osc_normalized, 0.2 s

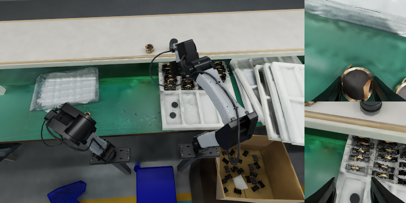R 342 -122 279, 64 14 -75, 20 -98 -1, 46. L 230 458 16, 62 20 -76, 36 -93 5, 41. Camera -190 24 918, 48 -3 -88, -6 -100 0

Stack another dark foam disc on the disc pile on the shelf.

[-0.245, 0.021, -0.262, -0.004, -0.009, -0.075, 0.07, 0.013, -0.086, 0.276, -0.020, 0.010, -0.047, 0.27]
